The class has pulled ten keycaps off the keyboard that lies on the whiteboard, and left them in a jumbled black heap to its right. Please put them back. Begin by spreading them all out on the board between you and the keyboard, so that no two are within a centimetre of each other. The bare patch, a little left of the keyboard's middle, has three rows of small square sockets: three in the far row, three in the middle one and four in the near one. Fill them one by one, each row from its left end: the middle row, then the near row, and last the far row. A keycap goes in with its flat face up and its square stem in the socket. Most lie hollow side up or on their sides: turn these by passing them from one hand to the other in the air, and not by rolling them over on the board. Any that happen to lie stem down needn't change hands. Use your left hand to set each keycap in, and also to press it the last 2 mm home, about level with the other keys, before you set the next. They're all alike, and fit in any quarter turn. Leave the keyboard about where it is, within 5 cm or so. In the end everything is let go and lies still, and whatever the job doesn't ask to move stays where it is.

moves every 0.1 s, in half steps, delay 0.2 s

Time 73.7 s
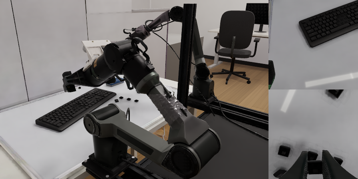C521 R497608521502600503598499479015 L456561411445556562574500567100

R481536456504504496500
R485538466504502496500
R484534473
R484530479
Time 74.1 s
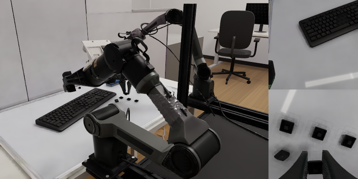C521 R493611511503600505598498478015 L456561411445556562574500567100

R489522489
R491522497
R494524503
R496528504
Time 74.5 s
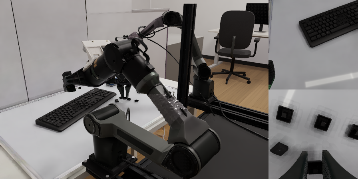C521 R491614507504600506598498478015 L456561411445556562574500567100

R499528504503502500500
R500528503
R501528504
R504524504
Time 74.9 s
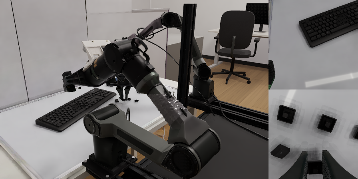C521 R490617507503600506597498477015 L456561411445556562574500567100

R506520506
R507516504
R507516504
R507516504
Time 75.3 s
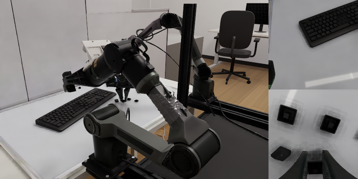C521 R490618507502600506597499477015 L456561411445556562574500567100

R507514504
R507512504
R506508503
R504504501
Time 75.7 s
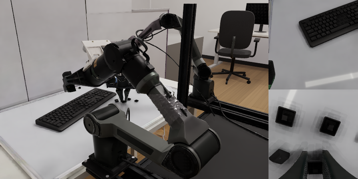C521 R490619507503600507597498477015 L456561411445556562574500567100

R501502501
hold
hold
hold
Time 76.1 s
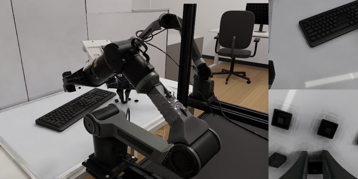C521 R491620508504600507597498477015 L456561411445556562574500567100

R500498500500500500514
R500498500500500500509
hold
hold
hold
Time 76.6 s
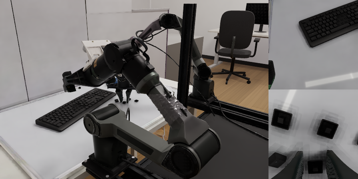C521 R491620508504600507597498477025 L456561411445556562574500567100

hold
R501462504500488500500
R503426508500478500500
R513414538499466501500
R521418562499458504500
R527448579497460503500
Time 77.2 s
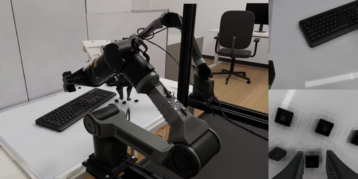C521 R492615509504600508599497484025 L456561411445556562574500567100

R535474584497462500500
R534490566497470500500
R529492565496468501500
R525492569496468504500
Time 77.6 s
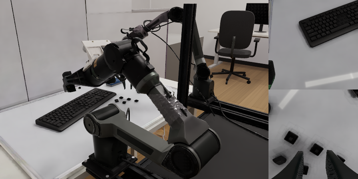C521 R495606522501600507600499506025 L456561411445556562574500567100

R519492563497470506500
R521494562497472506500
R519494561499472504500
R519494558499474504500
